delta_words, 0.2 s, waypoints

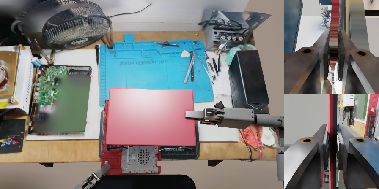R 160 951 313, -100 0 7, 0 100 0, 7. L -131 1109 160, 71 2 70, -1 100 -1, 7. Camera 1130, 0 93 38, 100 0 0

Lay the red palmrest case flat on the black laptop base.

R right 0 close 7 L left 15 up 25 tipaway 1 close 7
